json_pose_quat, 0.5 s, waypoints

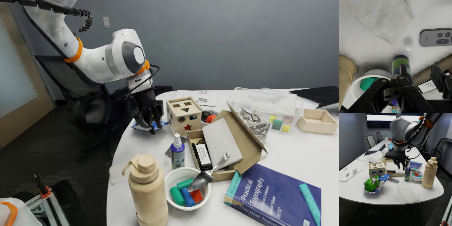R 448 103 167, 5 -26 -96, 98 19 0, 41. Camera 122 -326 565, 58 62 -53, 71 -70 -5
{"arm": {"position": [0.448, 0.103, 0.167], "rotation": [0.102, 0.630, 0.765, -0.086], "gripper": 0.041}}

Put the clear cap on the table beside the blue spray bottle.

{"done": true}
